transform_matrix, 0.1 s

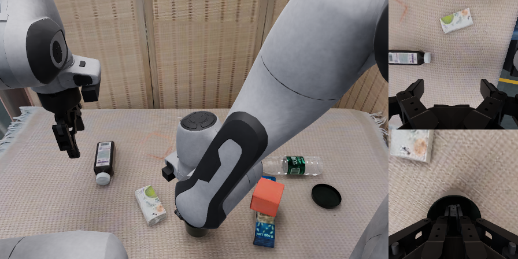R 259 19 60, 0 0 -100, 62 -79 0, 10. L 327 290 281, 0 0 -100, -99 -14 0, 85. Camera -156 42 725, 75 -3 -66, -4 -100 0
right matrix: 0.787 0.617 0.001 0.259 0.617 -0.787 0.002 0.019 0.002 0.000 -1.000 0.060; gripper: 0.010
left matrix: 0.141 -0.990 -0.001 0.327 -0.990 -0.141 -0.001 0.290 0.001 0.001 -1.000 0.281; gripper: 0.085

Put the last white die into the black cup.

right matrix: 0.787 0.616 0.001 0.259 0.616 -0.787 0.003 0.018 0.003 -0.001 -1.000 0.061; gripper: 0.025
left matrix: 0.141 -0.990 -0.003 0.327 -0.990 -0.141 0.000 0.290 -0.001 0.003 -1.000 0.281
